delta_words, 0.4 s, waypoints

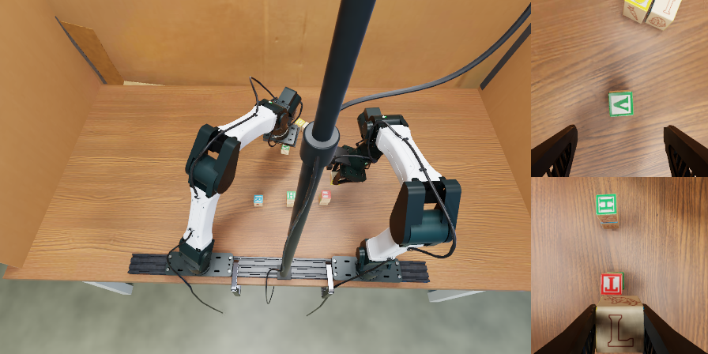R 201 779 432, -43 90 -3, 4 5 100, 30. L 52 834 613, 17 92 34, 95 -6 -30, 66. Camera 930, -1 87 49, 100 1 0

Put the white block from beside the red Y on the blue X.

R right 4 down 23 near 11 tipaway 2 ccw 1 tipright 2 close 30 L right 8 down 26 away 13 tipaway 3 ccw 3 tipleft 3 close 1
